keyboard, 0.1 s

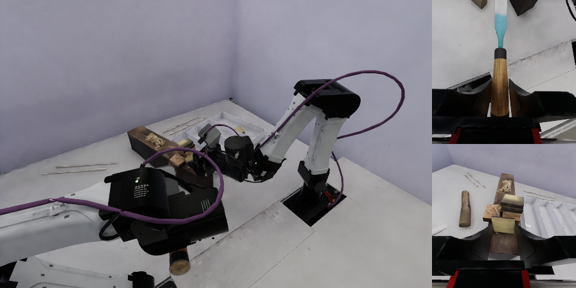R -70 501 595, -79 7 61, 60 -15 79, 48. L -86 466 295, -7 74 67, 96 -13 24, 33. Camera 633, 0 60 80, 100 0 0

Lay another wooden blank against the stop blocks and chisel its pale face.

R> f2 x12 L> x11
